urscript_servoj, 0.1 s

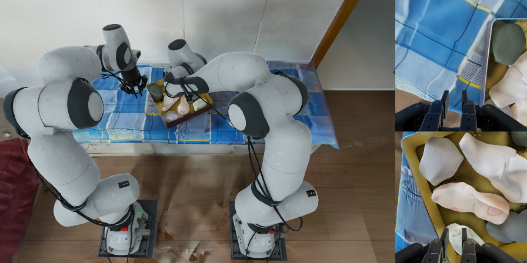R joints 10 23 22 -108 -17 127 -60, 540 17 276, 1 -9 -100, 98 19 -1, 22. L joints 22 14 -23 -117 1 121 -29, 546 268 307, -14 -8 -99, 47 -88 0, 22. Camera -163 -43 1238, 48 1 -88, 2 -100 -1
servoj([0.1830, 0.4090, 0.3837, -1.8920, -0.2970, 2.2116, -1.0522]) # right
rq_move(192) # right
servoj([0.3888, 0.2400, -0.3930, -2.0373, 0.0129, 2.1137, -0.5097]) # left
rq_move(191) # left

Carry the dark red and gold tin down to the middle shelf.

servoj([0.1612, 0.3173, 0.4122, -2.0022, -0.3095, 2.2506, -1.1766]) # right
rq_move(193) # right
servoj([0.3460, 0.2564, -0.4106, -2.0350, 0.0146, 2.1283, -0.5698]) # left
rq_move(193) # left
